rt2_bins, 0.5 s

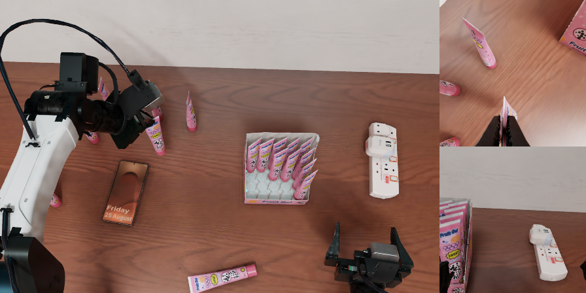R 242 -267 196, 99 -12 -6, -11 -98 15, 96. L 456 165 211, 37 -53 -77, -83 -56 -1, 4. Camera 75 -4 878, 44 2 -90, 4 -100 0

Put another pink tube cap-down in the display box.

0 128 128 128 128 128 128 0 96 79 135 126 124 128 255
